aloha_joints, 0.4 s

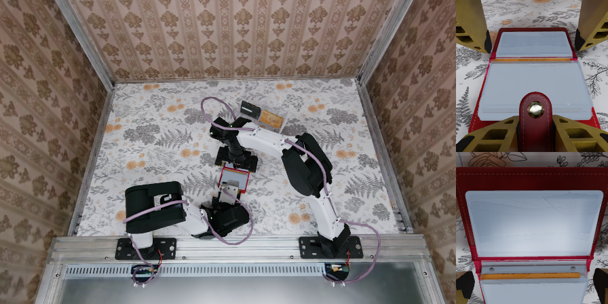R joints 46 124 97 -62 -1 59, 285 -3 36, 0 2 -100, -22 -97 -2, 94. L joints -78 106 30 29 -56 -40, 200 19 18, 89 -20 -42, -24 -97 -4, 21. Camera -166 -1 954, 49 3 -87, 0 -100 -3
[-1.362, 1.852, 0.519, 0.503, -0.974, -0.694, 0.22, 0.805, 2.163, 1.695, -1.086, -0.012, 1.035, 1.00]

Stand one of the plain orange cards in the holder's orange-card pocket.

[-1.363, 1.850, 0.516, 0.518, -0.962, -0.706, 0.00, 0.809, 2.168, 1.653, -1.032, -0.024, 1.048, 1.00]
